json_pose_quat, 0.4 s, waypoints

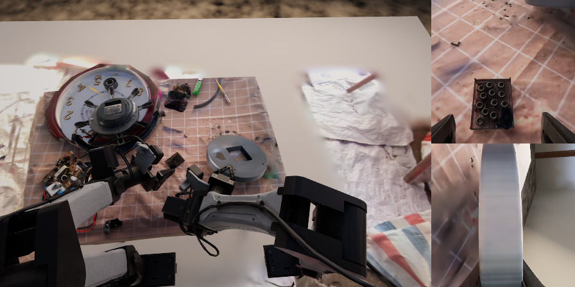R 236 -38 84, 83 -37 -42, 35 -24 90, 22. L 291 154 44, 50 -67 -54, -79 -61 3, 67. Camera 0 -1 702, 47 -1 -88, -7 -100 -2
{"right": {"position": [0.236, -0.038, 0.084], "rotation": [0.440, 0.724, 0.432, 0.310], "gripper": 0.022}, "left": {"position": [0.291, 0.154, 0.044], "rotation": [0.222, 0.791, -0.381, 0.425], "gripper": 0.067}}

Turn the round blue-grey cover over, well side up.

{"right": {"position": [0.229, -0.034, 0.066], "rotation": [0.488, 0.687, 0.425, 0.331], "gripper": 0.000}, "left": {"position": [0.292, 0.154, 0.044]}}
